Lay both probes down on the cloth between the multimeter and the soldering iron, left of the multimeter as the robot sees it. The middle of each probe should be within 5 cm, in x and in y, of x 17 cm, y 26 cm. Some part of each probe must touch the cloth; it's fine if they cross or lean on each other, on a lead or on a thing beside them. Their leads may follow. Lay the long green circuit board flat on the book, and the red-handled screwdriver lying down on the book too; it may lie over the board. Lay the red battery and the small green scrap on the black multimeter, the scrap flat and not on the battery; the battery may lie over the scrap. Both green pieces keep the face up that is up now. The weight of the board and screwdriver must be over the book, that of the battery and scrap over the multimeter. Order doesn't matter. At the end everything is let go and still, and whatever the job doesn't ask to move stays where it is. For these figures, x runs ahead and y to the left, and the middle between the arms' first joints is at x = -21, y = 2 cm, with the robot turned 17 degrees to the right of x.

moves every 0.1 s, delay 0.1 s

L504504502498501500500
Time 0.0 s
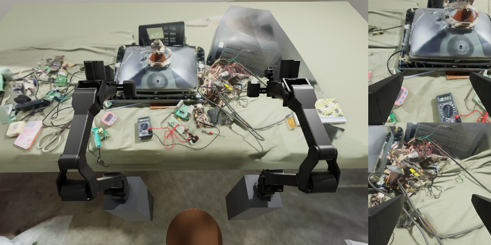C557 R584654388497567574600501502087 L431648386502563577600497500087

L517517508493506500500
L534535514487511502500
L550551514481516504500
L563563510476520506500
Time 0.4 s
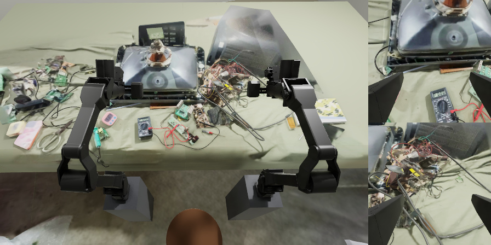C557 R584654388497567574600501502087 L444660390510575565599498486087

L570571501474522508500
L573575490473523510500
L570575479474523511500
L561570471477522512500
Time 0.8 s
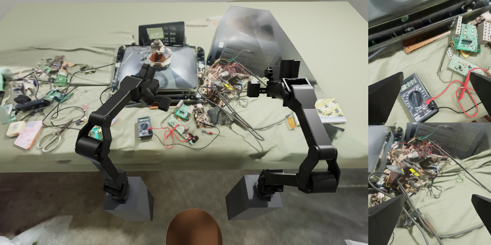C557 R584654388497567574600501503087 L472690386514595528590500456087

L549560468481519511500
L535545472486515509500
L519527482492509506500
L508511493497503502500
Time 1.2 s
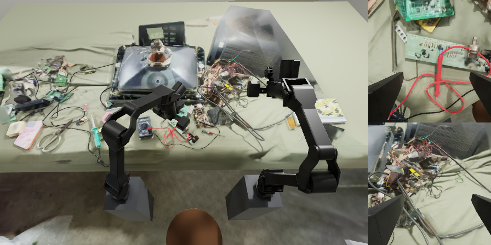C557 R584654388497567574600501503087 L486708376506600507579499439087

L502502500
hold
hold
hold
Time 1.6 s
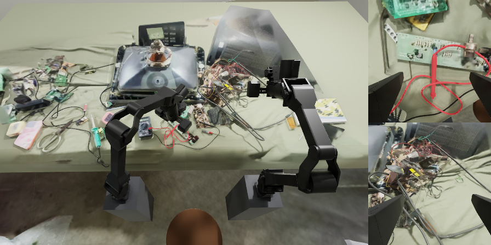C557 R584654388497567574600501503087 L487709375505600505578499437087

L499506500500499500460
L499512500500498500460
L499515500500498501460
L499509501500498500475
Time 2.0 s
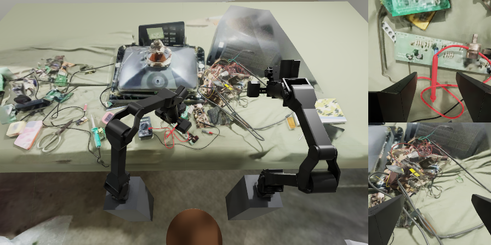C557 R584654388497567574600501503087 L487713375505600506579499439029

L499508500
L500510500
L500510500
L500509500
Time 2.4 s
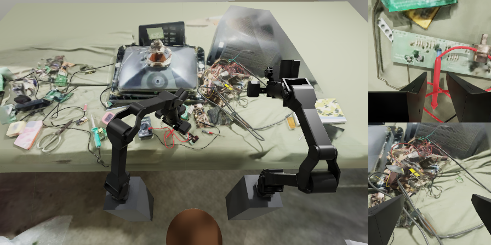C557 R584654388497567574600501503087 L487716375505600506580500439025

L499505500500500500475
L499502500500500501475
L500500500500500500488
L500500500500499500495
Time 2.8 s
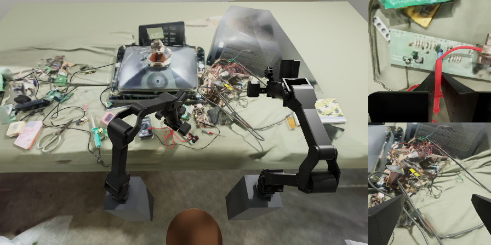C557 R584654388497567574600501503087 L487718375505600506580500439006

L500500500500500500495
L499500500500500500495
L500494500
L500488499
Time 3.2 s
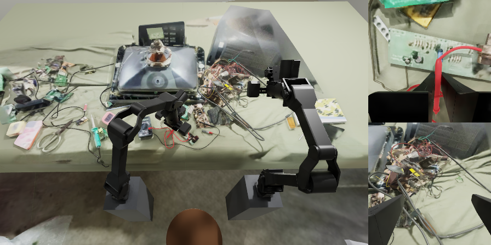C557 R584654388497567574600501503087 L487717375505600506580500440006

L500484500
L500486501
L500486500501506501495
L499485499501510501495
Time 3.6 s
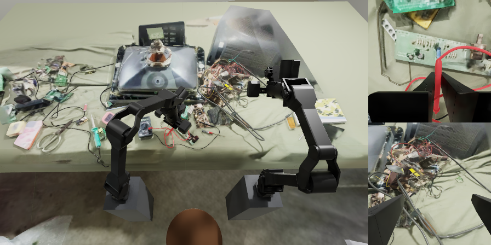C557 R584654388497567574600501503087 L487712375504600506579500439006

L499485498501512501495
L498486498500515501495
L498486498501518502495
L499490498501512501495
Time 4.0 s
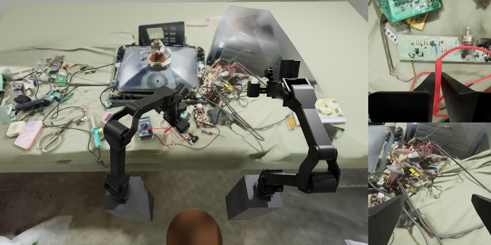C557 R584654388497567574600501503087 L486706375504600505564502423006

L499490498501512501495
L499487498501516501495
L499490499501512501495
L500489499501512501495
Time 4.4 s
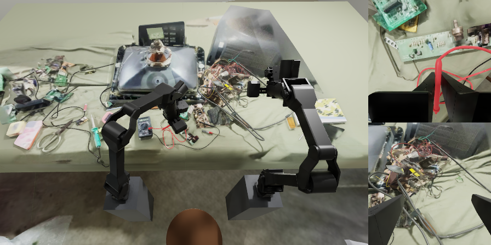C557 R584654388497567574600501503087 L486702374504600506550503414006

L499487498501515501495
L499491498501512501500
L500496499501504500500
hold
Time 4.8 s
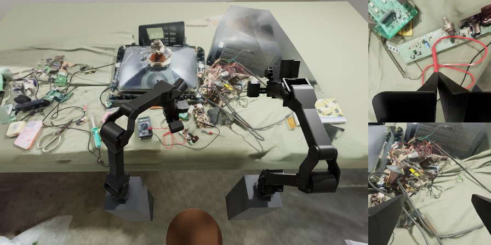C557 R584654388497567574600501503087 L485699373504600506536504407000

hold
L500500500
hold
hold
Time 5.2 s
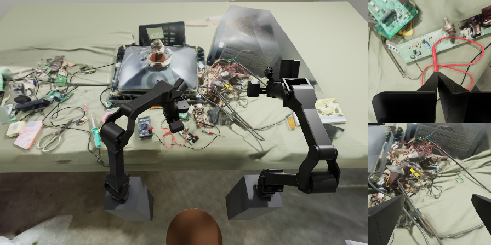C557 R584654388497567574600501503087 L486699373504600506537504407000

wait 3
L500506500499498500519
L500511501499497499519
L500515500499497499516
L499513500
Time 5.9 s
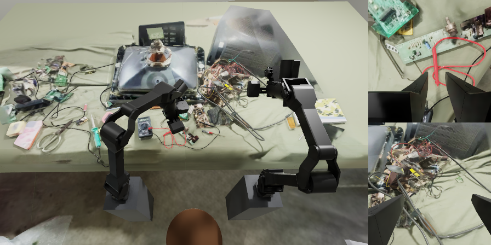C557 R584654388497567574600501503087 L485701374504600506539504408021

L500513500499497499500
L500514500499496499500
L500516500499496499500
L500512500
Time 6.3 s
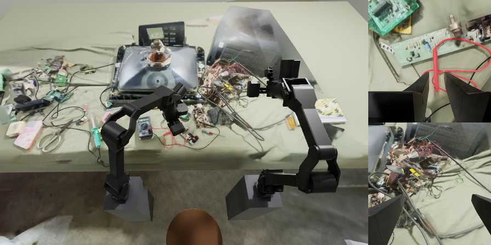C557 R584654388497567574600501503087 L485706374505600505543503410019

L500513500499497499500
L500515500498497499500
L500516500498496499500
L500512499
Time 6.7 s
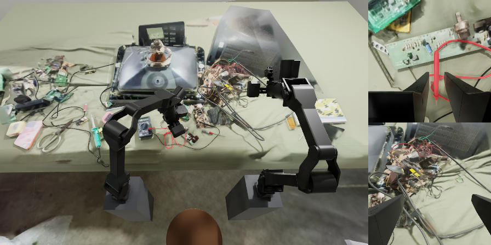C557 R584654388497567574600501503087 L485712374506600504547501412019

L501511499
L500513500499499500500
L500512500
L499510500
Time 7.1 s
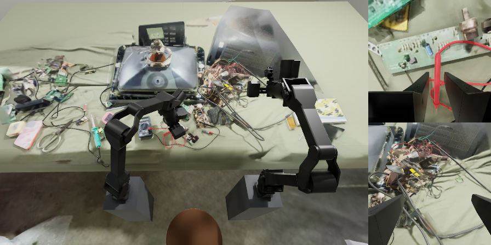C557 R584654388497567574600501503087 L485717374507600503549500413019

L499505499500499500481
L500503499500499500481
L501501499500500500494
L500501500500500500495
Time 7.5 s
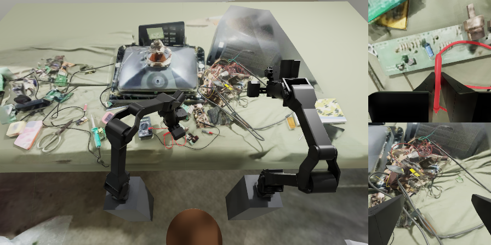C557 R584654388497567574600501503087 L485718374507600504550500413005

L500501500500500500495
L500501499500500500495
L500495499
L500488499
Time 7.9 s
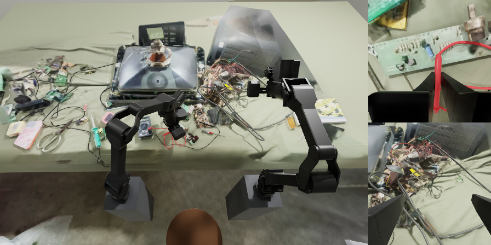C557 R584654388497567574600501503087 L485718374507600504550500413005

L500484500500501500495
L500485501
L499486501501505501495
L499485499501510501495
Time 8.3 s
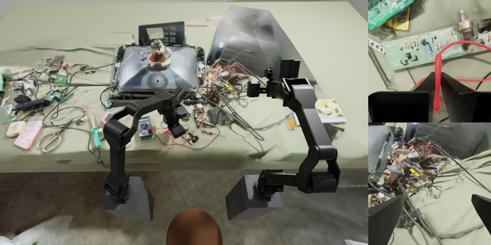C557 R584654388497567574600501503087 L485712374507600504548500412005

L498484499501512501495
L500490500501507500495
L499491500501509500495
L498488499501514501495
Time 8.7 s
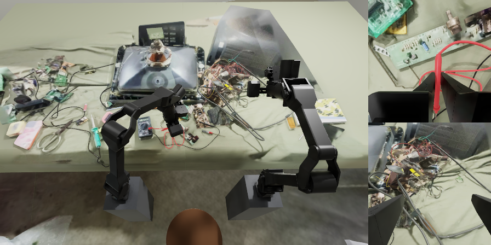C557 R584654388497567574600501503087 L485708373506600504537501407005

L498489499501513501495
L498489500502513501495
L498487499502514501495
L498489500501512500495
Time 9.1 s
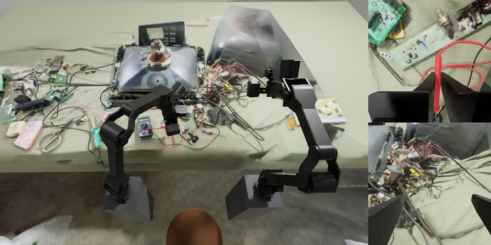C557 R584654388497567574600501503087 L484704373506600504519502402005

L498489499501512501495
L497488499501515501495
L498489499501513501495
L500495500501506500495
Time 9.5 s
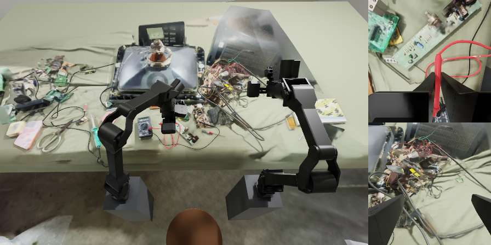C557 R584654388497567574600501503087 L483699372506600503496504400005

hold
hold
hold
hold
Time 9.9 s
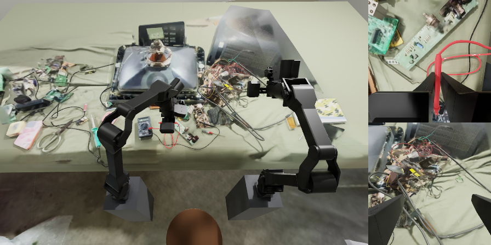C557 R584654388497567574600501503087 L483698372506600504496504400005

hold
hold
hold
hold
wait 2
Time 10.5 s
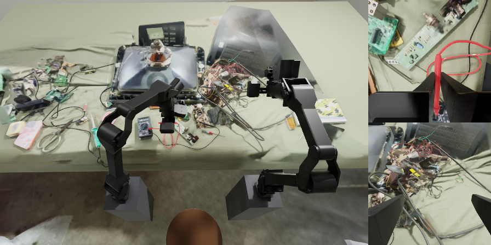C557 R584654388497567574600501503087 L483698372507600504496504400005

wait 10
L498501500
L494501502500501501496
L489502503500504501496
L483502503500506501496
L478502503500507501496
L473503504500509502496
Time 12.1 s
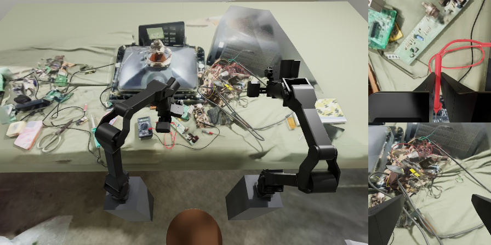C557 R584654388497567574600501503087 L477699374506600503490504401005

L470504504500510502496
L466505503500512502496
L464506500499513502496
L462506498499513502496
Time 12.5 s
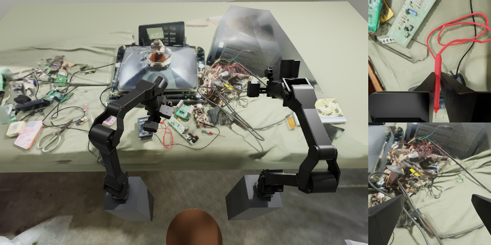C557 R584654388497567574600501503087 L466701375504600502477503403005

L461506497499514502496
L461506495499515502496
L461506492499515501496
L462507490498514501496
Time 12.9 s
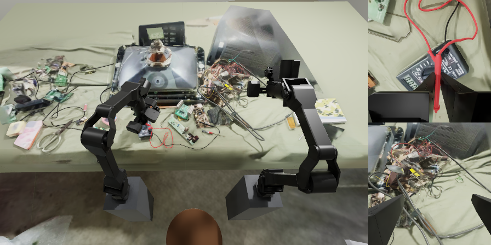C557 R584654388497567574600501503087 L450703373503600500458501409005

L464507489498514501496
L466507487498514500496
L467507485499514500496
L470506485499513500496
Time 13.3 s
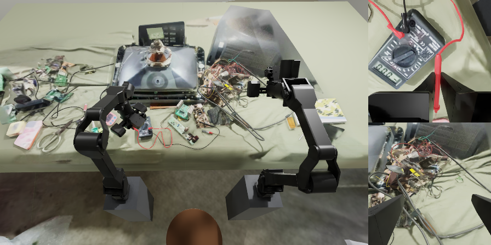C557 R584654388497567574600501503087 L436705368503600497442499419005

L475506486499512499496
L478505486498511499496
L481505487499510499496
L484504487499508499496
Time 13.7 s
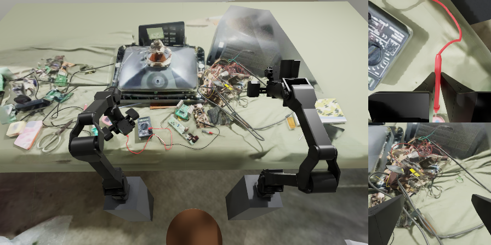C557 R584654388497567574600501503087 L425707362504600495428499430005

L488504489499507499496
L492503493500505500496
L495501496500503500496
L498501497
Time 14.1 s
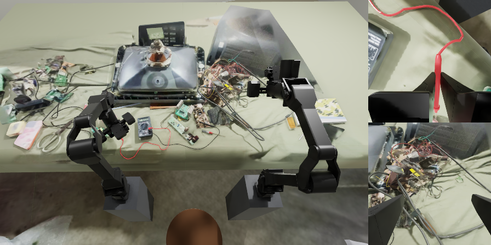C557 R584654388497567574600501503087 L422708359505600494424500436005

hold
hold
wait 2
L500506502
L499512504
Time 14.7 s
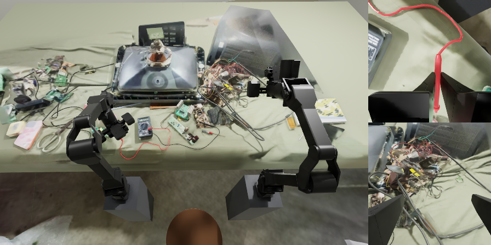C557 R584654388497567574600501503087 L421709359505600494423500436005

L498515504
L499510504
L498510503
L499512505
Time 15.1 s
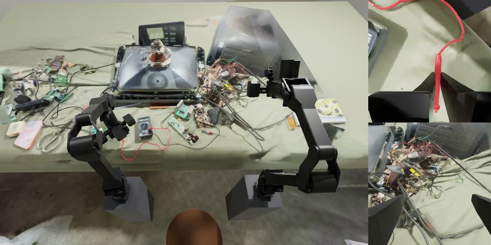C557 R584654388497567574600501503087 L421713360505600494423500436005

L499515504
L499511502
L499509500
L500505500500500500518
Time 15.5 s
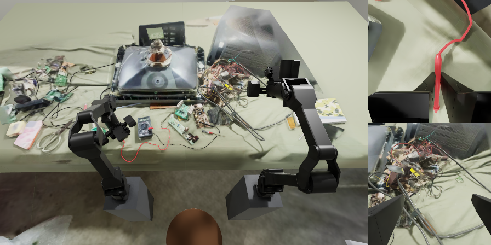C557 R584654388497567574600501503087 L420718361505600494423500436005

L500502500500501500518
L500500501500501500516
hold
hold
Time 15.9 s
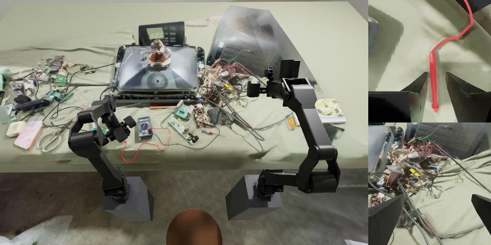C557 R584654388497567574600501503087 L420719361505600494423500436023

hold
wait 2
L500494500
L501488500
L500485500
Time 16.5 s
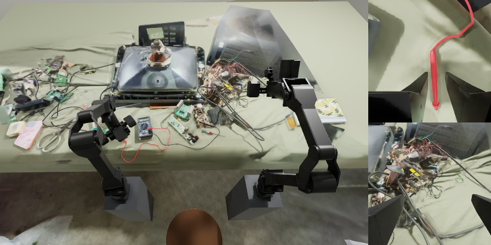C557 R584654388497567574600501503087 L420717362505600494423500436022

L500488499
L500488500500495500500
L499486501500491501500
L500485500500490501500
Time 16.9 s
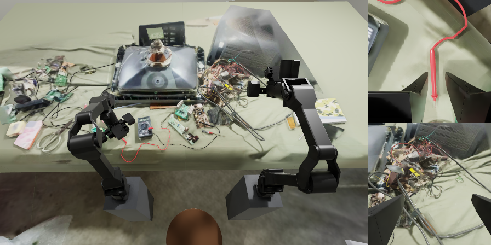C557 R584654388497567574600501503087 L420712362505600494425500434022

L500485499500487501500
L500485500500483500500
L499490501500488500500
L500491500499488500500
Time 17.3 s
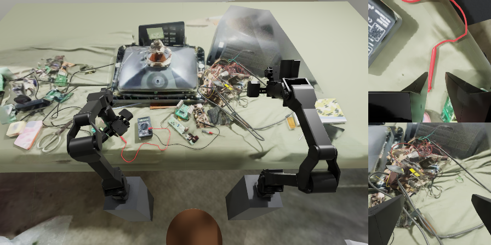C557 R584654388497567574600501503087 L420707361505600494439498421022

L500488500499486501500
L500490500500489501500
L500490499500489501500
L500488500499486501500
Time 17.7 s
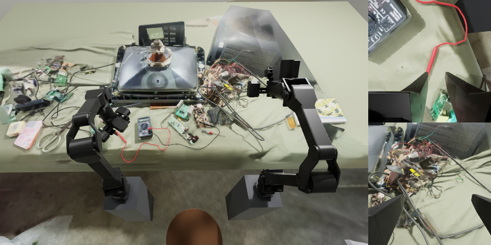C557 R584654388497567574600501503087 L420703362504600494453497412022

L500490500499489500500
L500496499500495500500
hold
hold
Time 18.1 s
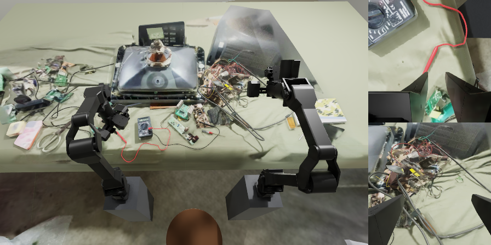C557 R584654388497567574600501503087 L420700361504600493463496407022

hold
hold
R495502503499499500500
R480509510497495500500
R459519518493489500500
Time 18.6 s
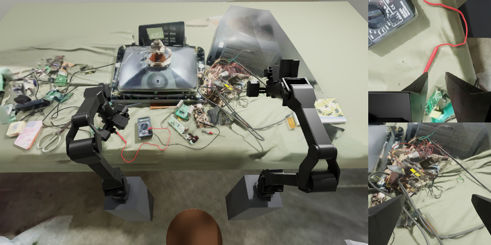C557 R582654389496567574600501504087 L420700361504600494463496407022

R437530523490484500500
R419540522488481499500
R403550513486479497500
R393557501486478495500
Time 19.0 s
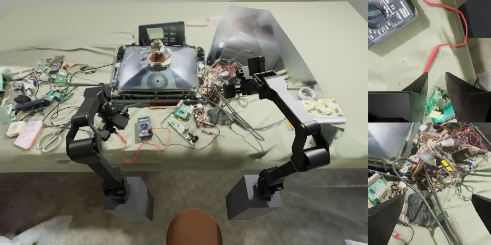C557 R555668397481578560596502527087 L420700361504600494463496407022

R391563487487478494500
R396565473488478493500
R406564462489480492500
R424555459492483492500
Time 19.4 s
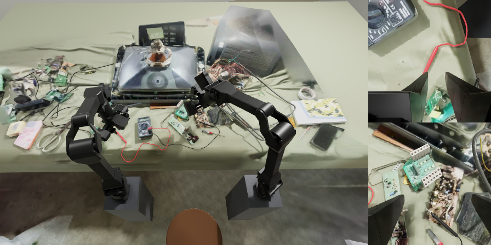C557 R513693389474589538584501554087 L420700361504600494463496407022

R445544463494487494500
R468527477497492497500
R488510491499497499500
R498502498
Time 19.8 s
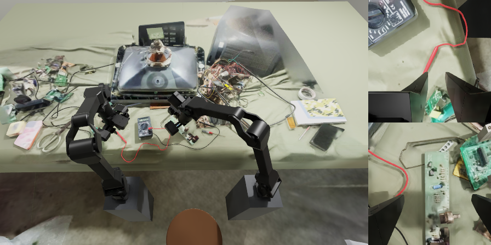C557 R494709376475593527574500567087 L420700361504600494463496407022

hold
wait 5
R500506501500500500473
R500512501500500500473
R501515502500501500487
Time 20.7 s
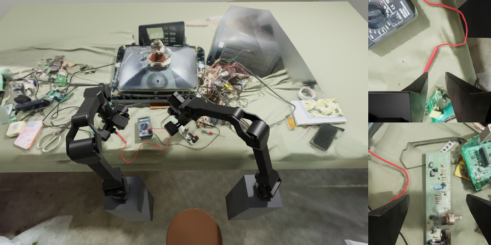C557 R494710377475593528574500567062 L420700361504600494463496407022

R502514502500501499509
R500513501
R500514501
R500510500
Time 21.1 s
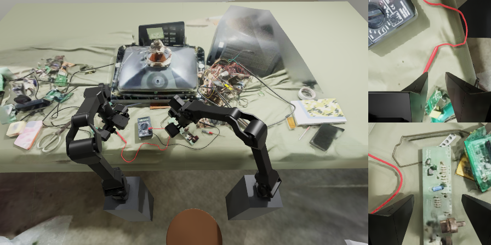C557 R494715377476593528575499567061 L420700361504600494463496407022

R500507500
R499506499
R501506500499500500469
R501503499499500500469
